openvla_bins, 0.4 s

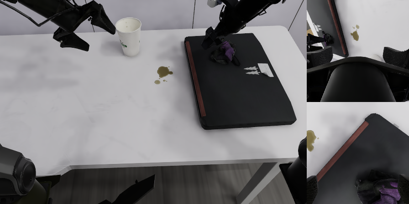R 194 -200 765, -36 32 88, 71 -51 48, 99. L -146 -170 644, 64 35 69, -77 29 57, 100. Camera 593, -2 -62 -79

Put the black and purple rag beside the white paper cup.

151 134 124 129 151 138 254 128 128 128 128 128 128 255
